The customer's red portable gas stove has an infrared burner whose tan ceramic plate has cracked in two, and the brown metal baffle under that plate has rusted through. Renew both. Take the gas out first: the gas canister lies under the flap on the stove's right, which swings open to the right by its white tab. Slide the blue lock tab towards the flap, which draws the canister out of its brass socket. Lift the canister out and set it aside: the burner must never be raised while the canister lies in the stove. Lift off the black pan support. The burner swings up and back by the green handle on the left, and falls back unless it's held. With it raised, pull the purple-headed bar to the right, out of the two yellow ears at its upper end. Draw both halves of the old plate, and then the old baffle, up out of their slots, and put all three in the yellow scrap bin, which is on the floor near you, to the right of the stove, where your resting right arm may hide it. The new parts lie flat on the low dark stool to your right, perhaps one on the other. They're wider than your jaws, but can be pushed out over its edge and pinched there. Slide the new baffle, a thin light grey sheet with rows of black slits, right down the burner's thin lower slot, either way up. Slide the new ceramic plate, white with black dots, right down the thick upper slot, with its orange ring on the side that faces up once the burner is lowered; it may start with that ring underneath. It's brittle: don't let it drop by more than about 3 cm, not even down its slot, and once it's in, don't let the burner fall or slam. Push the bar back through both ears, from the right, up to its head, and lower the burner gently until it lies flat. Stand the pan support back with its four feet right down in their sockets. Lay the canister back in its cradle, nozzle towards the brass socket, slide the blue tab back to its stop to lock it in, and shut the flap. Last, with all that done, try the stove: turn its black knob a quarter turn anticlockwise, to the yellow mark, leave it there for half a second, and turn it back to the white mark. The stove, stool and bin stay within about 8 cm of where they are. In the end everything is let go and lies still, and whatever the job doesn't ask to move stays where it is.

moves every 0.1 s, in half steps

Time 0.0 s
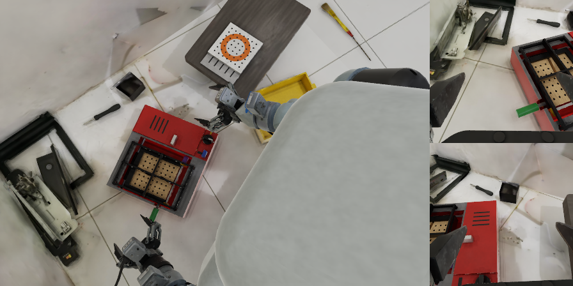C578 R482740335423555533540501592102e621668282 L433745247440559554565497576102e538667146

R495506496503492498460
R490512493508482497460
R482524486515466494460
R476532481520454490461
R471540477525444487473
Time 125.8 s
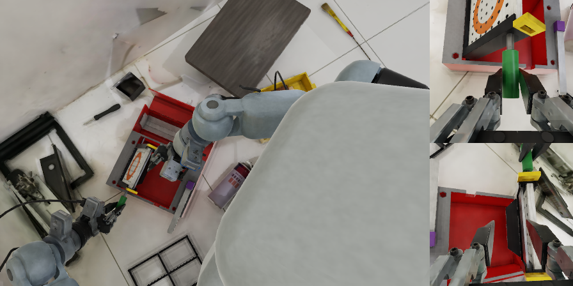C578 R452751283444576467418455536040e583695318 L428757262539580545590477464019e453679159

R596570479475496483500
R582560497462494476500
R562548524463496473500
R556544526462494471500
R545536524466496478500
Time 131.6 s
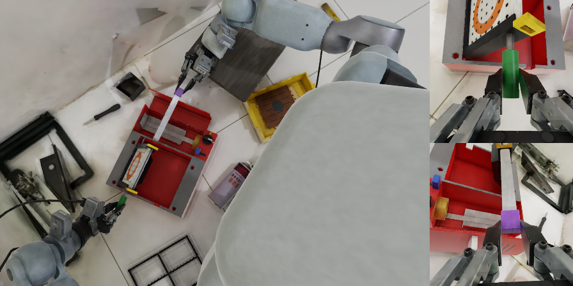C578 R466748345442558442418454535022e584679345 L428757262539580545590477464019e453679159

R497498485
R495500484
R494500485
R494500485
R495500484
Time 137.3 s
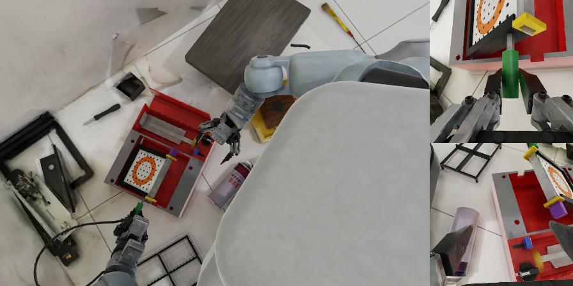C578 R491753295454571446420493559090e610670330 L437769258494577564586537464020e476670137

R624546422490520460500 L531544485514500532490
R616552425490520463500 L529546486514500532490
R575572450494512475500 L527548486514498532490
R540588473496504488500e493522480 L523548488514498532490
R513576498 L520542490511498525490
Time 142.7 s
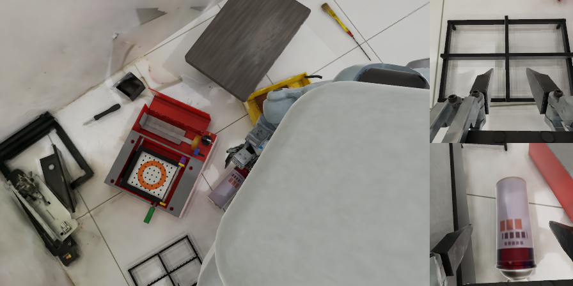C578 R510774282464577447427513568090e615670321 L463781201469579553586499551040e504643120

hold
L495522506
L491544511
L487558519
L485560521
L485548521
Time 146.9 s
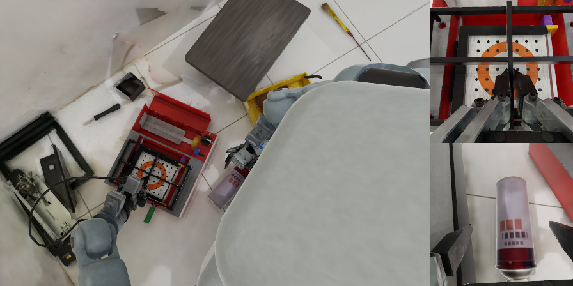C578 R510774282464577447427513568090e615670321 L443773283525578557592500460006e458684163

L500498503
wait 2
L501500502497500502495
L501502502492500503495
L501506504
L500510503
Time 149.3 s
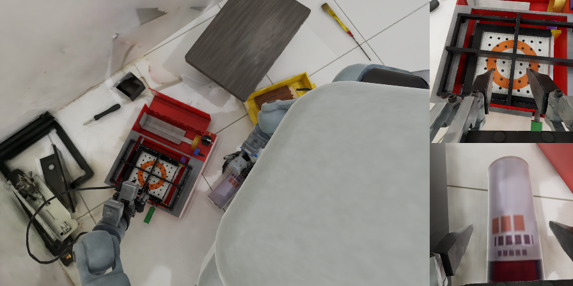C578 R508789280463577447428513568090e609678317 L440766279515578560596502473040e461680154

R498536497 L501482444513448501500
R500520500502502499460 L505488446512454499500
R498508501502502499460 L503490450509458499500
R500502500500500500470 L501492464507470500500
R500500500500500500487 L507496475504480499500
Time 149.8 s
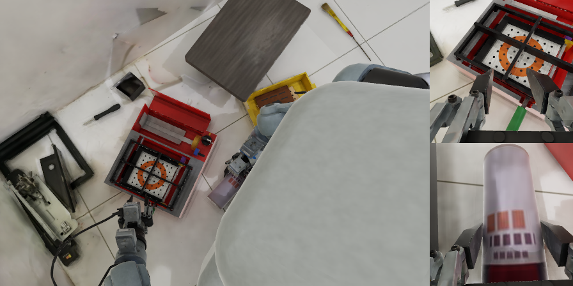C578 R508794279463577448428513569065e607680315 L439762269490571569599504511040e482675140

R500500500500500500487 L502502486500490500500
R500500500500500500487 L502504493
L501504494
L501504494
L501506494
L501506494
L501506494
L501506494
L501506494
L501506494
L499506496
L500504497
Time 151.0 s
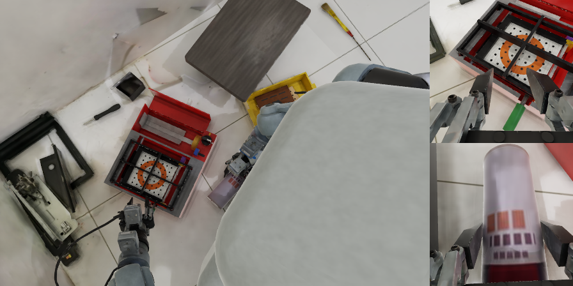C578 R508794279463577448428512569065e608680315 L439762268486571569599504516040e485675139

hold
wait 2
R500478500
R500458500
R488418507496506515490
R475390513491514529490
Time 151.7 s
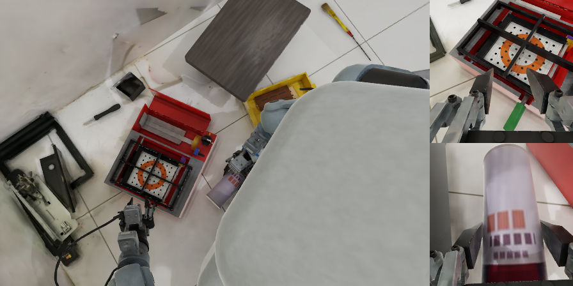C578 R506783280457574448430510571065e612676315 L439762268486571569599504516040e485675139

R466378528487526544490
R457374536485534553490
R445394553483544547490
R431410565480550537490
R412440579477556522490
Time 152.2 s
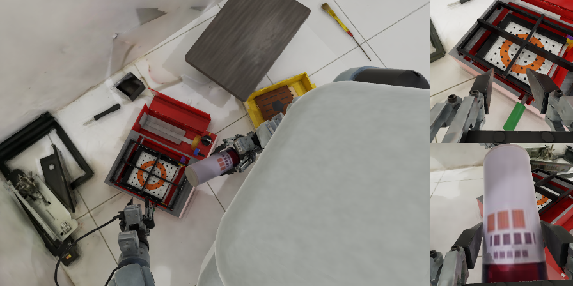C578 R493758290420544460454499589065e622666307 L439762268486571569599504516040e485675139

R402466589474560509490
R394480595472560503490
R389480596472560503490
R396492591478556497490
R400500583481552491490
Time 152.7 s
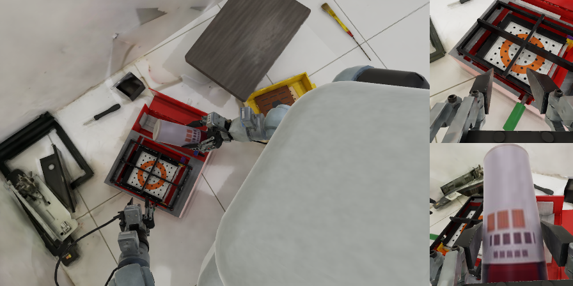C578 R467756315409541501511522597065e611681290 L439762268486571569599504516040e485675139

R418520567493540480490e435556478
R430538554502530472490e432552502
R448548533506520468490
R453548524508514470490
R469538518506510478490e449532525
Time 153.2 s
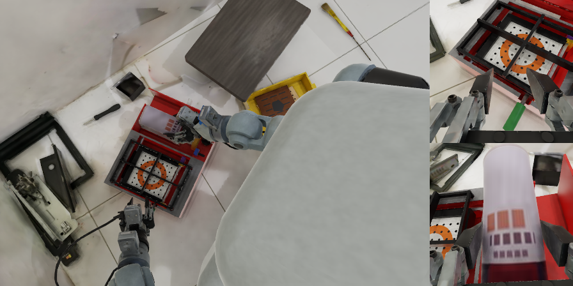C578 R456768325425562520537514592065e596692286 L439762268486571569599504516040e485675139

R475522516505506486490e467520539
R486508508502500493490
R490498503
R495496504
R497496502
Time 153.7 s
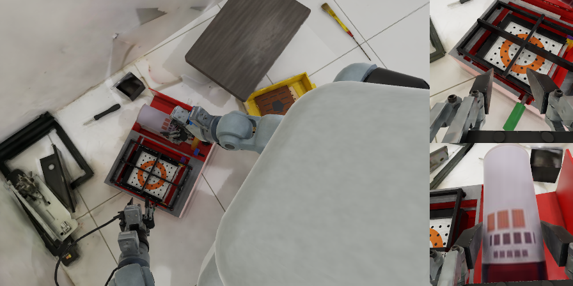C578 R453771327429567523540510591065e591695291 L439762268486571569599504516040e485675139

R497494502
R497494502
R496494501
R496494501
R497494502
R497494502
R497494502
R497494502
R497494502
R497494502
R497496502
R500498503
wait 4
R498512501496500491490
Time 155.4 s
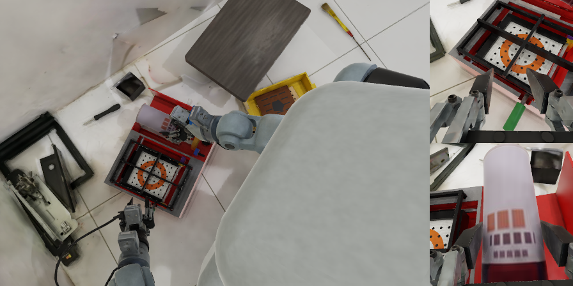C578 R453771327430568523540510591065e591695291 L439762268486571569599504516040e485675139

R499526498490502483490
R494530502490502483490
R494534502491502484490e469512550
R494538505495500489490e480508561
R491538504
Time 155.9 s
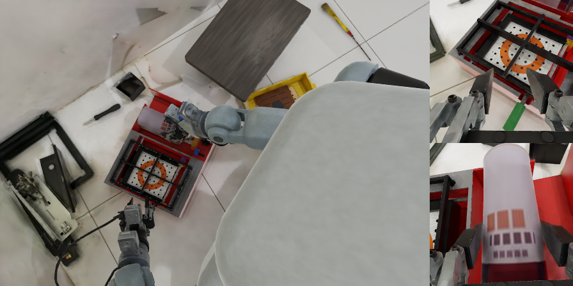C578 R452779328439577519542512590065e585697298 L439762268486571569599504516040e485675139

R493540498
R499544498e490502530
R500542497e492500536
R501540502
R500532497
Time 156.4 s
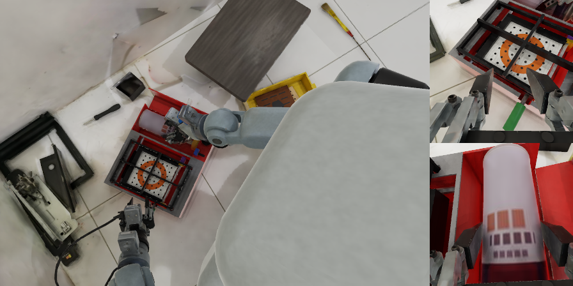C578 R452788328439577518542512590065e582698304 L439762268486571569599504516040e485675139

R500526497
R499514496500500500516e495498521
R498506497500500500516e497496527
R500504500502498499513
R503506498
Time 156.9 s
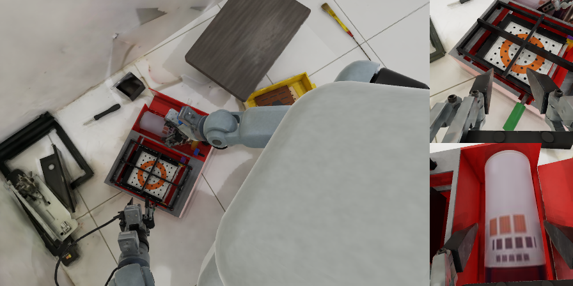C578 R451790328438576519542512590079e582698307 L439762268486571569599504516040e485675139

R505508496
R506508498
R506508498
R504506499
R506506498
R506506498
R506506498
R506508498
R506508498
R504506499
R503506498
R503506498
R504506499
R504504499
R503504498
R503504498
R503504498
R503504498
R503506498
R502504499
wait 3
R502484499
R502464499
R504432499500502507500
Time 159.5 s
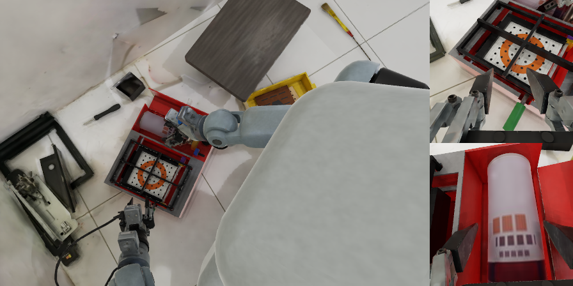C578 R451786327438577519541511590079e584696308 L439762268486571569599504516040e485675139

R510410500502502513500
R541414475502494513461e577458520
R565422453501490512461e594442528
R587462426496482498471
R591488411491478487490
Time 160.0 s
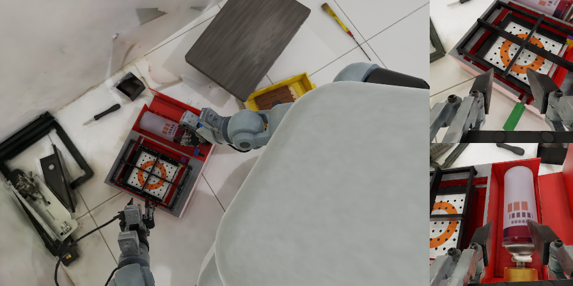C578 R462770320433572515535513593042e600687311 L439762268486571569599504516040e485675139

R580500424491480484500
R567498436493482488500
R546500454496488491500
R534500468497492492500e510480530
R515498484e502488526
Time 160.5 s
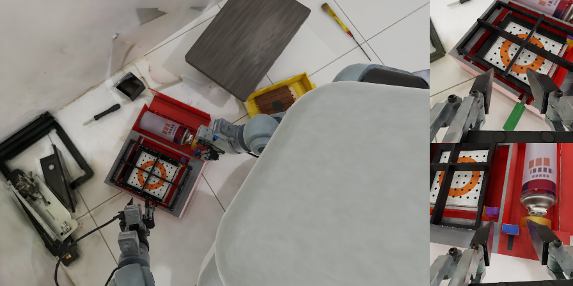C578 R478771306440580503524515596041e608680317 L439762268486571569599504516040e485675139

R504498495
R496498498
hold
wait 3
R499514498
R499530498500500503500
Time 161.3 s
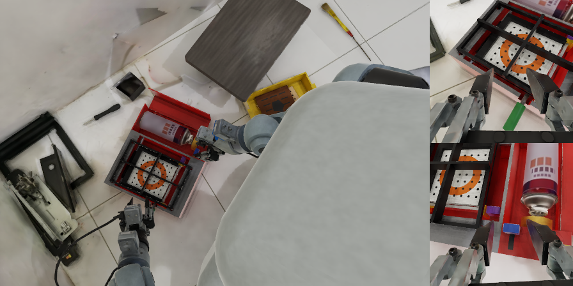C578 R478771306440580502523515596041e608679318 L439762268486571569599504516040e485675139

R502538499
R504538499
R502522499500500500472e491504511
R502510499500500500472e493500518
R501502502500500500480
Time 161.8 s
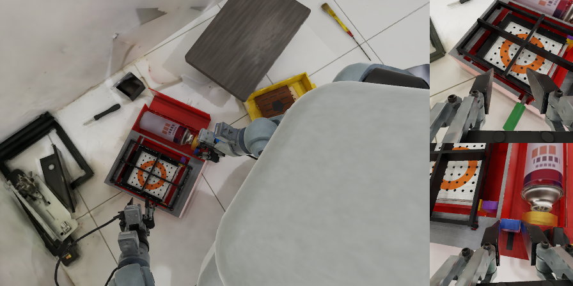C578 R478777305439579502523515596025e606680319 L439762268486571569599504516040e485675139

R500502500500500500488
R500502500500500500488
R501502502500500500488
R508502497
R515502494
R525502489
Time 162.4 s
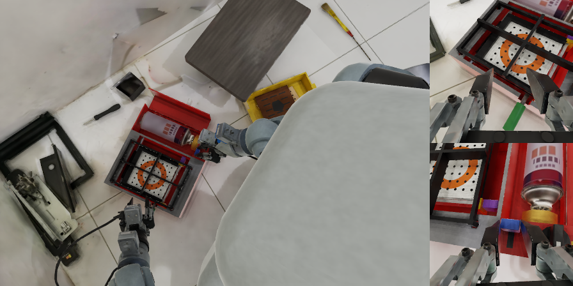C578 R478777305438579502524515596025e606680319 L439762268486571569599504516040e485675139

R531502488
R528502487
R525502489
R515502494
R509502496
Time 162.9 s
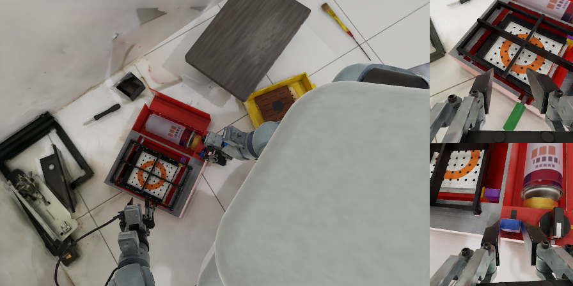C578 R483777303438579503524515596025e609677319 L439762268486571569599504516040e485675139

R508502497
R506502498
R506502498
R508502497
R508502497
R506502498
R506502498499500498515
R508502497499500498515
R506502498499498498513
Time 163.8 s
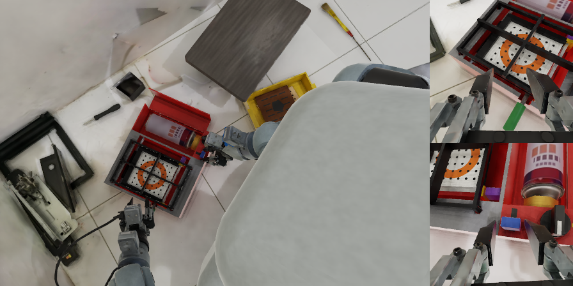C578 R483777303439579502524516596037e609677319 L439762268486571569599504516040e485675139

R504502499
hold
hold
hold
R501478502504500505500
R501456502508500511500
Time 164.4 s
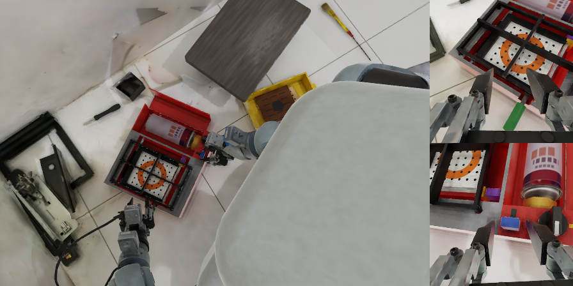C578 R484776303438578502523515596039e610676320 L439762268486571569599504516040e485675139

R487438529512504513461
R474432559513508515461
R453444601514512509472
R448466622512516503493
R437470638511518502500
